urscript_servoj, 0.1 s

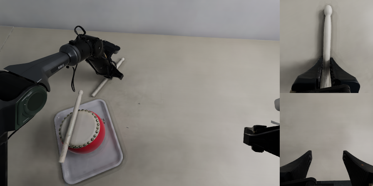R joints 1 54 -44 1 58 -3, 216 -310 214, 48 0 -88, -1 -100 0, 68. L joints -17 136 -103 -4 51 11, 483 144 13, 18 -8 -98, -43 -90 -1, 13. Camera 82 -23 619, 47 4 -88, 9 -100 0
servoj([0.0100, 0.9370, -0.7657, 0.0133, 1.0036, -0.0466]) # right
rq_move(72) # right
servoj([-0.2974, 2.3766, -1.7978, -0.0771, 0.8872, 0.1892]) # left
rq_move(220) # left

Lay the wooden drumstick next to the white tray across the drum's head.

rq_move(74) # right
servoj([-0.2991, 2.3590, -1.8154, -0.0794, 0.9350, 0.1855]) # left
rq_move(255) # left
